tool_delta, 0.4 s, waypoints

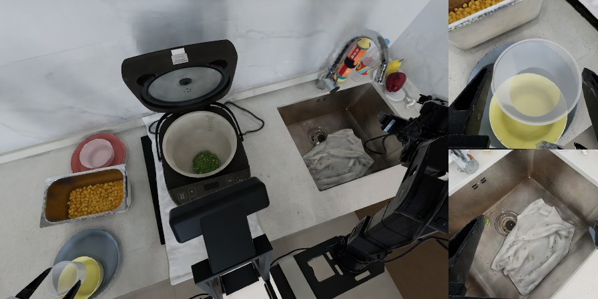R 523 526 324, 38 56 73, 89 0 -46, 95. L -404 605 -90, 21 51 83, 96 6 -28, 77. Camera 759, 1 92 40, 100 -1 0

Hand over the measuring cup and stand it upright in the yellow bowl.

R492629566472499519496 L461495501507500495497
